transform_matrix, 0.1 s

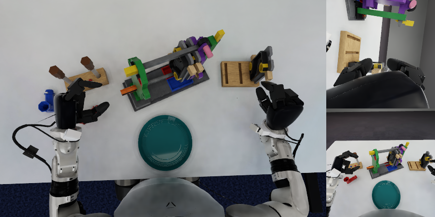R 325 -280 140, 92 29 -25, 23 10 97, 29, tips -13 62 125, -13 99 122, -48 41 56. L 296 163 188, 45 -84 -30, 75 16 65, 44, tips 11 50 125, 12 103 132, 47 35 55. Camera 155 15 692, 20 -1 -98, -3 -100 1
right matrix: -0.311 0.225 0.923 0.325 0.950 0.101 0.295 -0.280 -0.027 0.969 -0.246 0.140; gripper: 0.029; thumb: -0.013 0.062 0.125; index: -0.013 0.099 0.122; middle: -0.048 0.041 0.056
left matrix: 0.494 0.746 0.447 0.296 0.514 0.164 -0.842 0.163 -0.701 0.646 -0.302 0.188; gripper: 0.044; thumb: 0.011 0.050 0.125; index: 0.012 0.103 0.132; middle: 0.047 0.035 0.055

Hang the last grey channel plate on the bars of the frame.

right matrix: -0.261 0.230 0.938 0.326 0.964 0.112 0.241 -0.298 -0.050 0.967 -0.251 0.139; gripper: 0.036; thumb: -0.013 0.063 0.125
left matrix: 0.493 0.746 0.448 0.296 0.515 0.165 -0.841 0.164 -0.701 0.646 -0.303 0.188; gripper: 0.050; thumb: 0.011 0.051 0.125; index: 0.012 0.102 0.132
